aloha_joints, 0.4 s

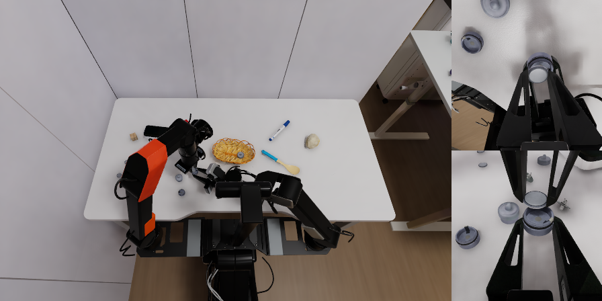R joints 64 132 -43 -80 1 2, 229 146 55, 43 89 -15, 90 -43 0, 25. L joints -35 111 -91 72 -1 -88, 232 158 88, -1 1 -100, 79 -61 -1, 18. Camera -167 38 937, 49 -1 -87, 0 -100 1
[-0.614, 1.931, -1.595, 1.256, -0.009, -1.532, 0.20, 1.112, 2.300, -0.748, -1.388, 0.012, 0.034, 0.27]

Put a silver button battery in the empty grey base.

[-0.631, 1.935, -1.570, 1.222, -0.016, -1.542, 0.13, 1.112, 2.300, -0.748, -1.388, 0.012, 0.034, 0.00]
